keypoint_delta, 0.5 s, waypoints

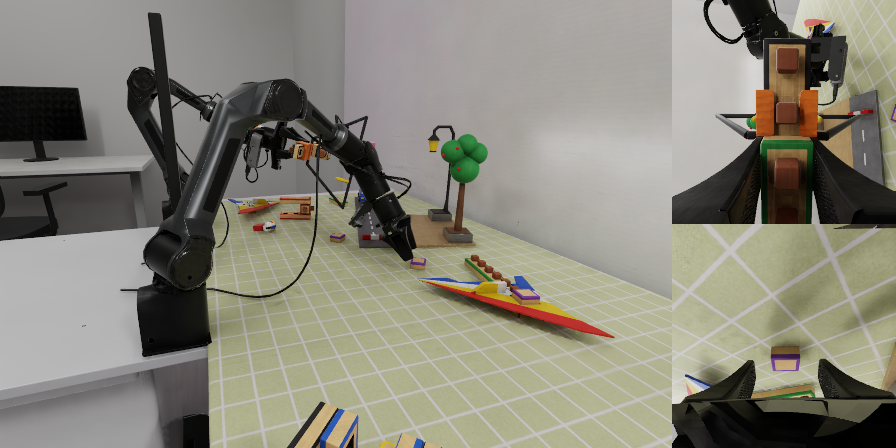R 159 283 766, 48 87 -15, 29 1 96, 61. L -87 86 973, 85 19 -49, -21 98 3, 31. Camera 319, 0 28 96, 100 -1 0

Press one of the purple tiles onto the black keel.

R509518496499500497502499505 L500500500506469499493530501
